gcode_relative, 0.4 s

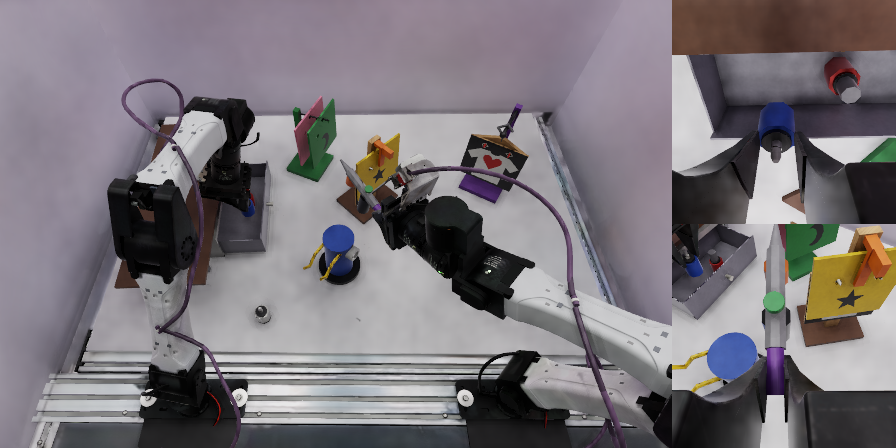R 283 -56 225, 81 54 -24, 56 -83 0, 13. L 395 241 110, -1 24 -97, 100 4 0, 30. Camera -133 7 827, 54 2 -84, 1 -100 -3

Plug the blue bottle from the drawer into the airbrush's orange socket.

T1 G91 G1 X0.0 Y0.0 Z0.0 A0.0 B0.0 C0.0 S0.0
T2 G91 G1 X-0.6 Y-0.2 Z0.3 A0.0 B0.0 C0.0 S0.0
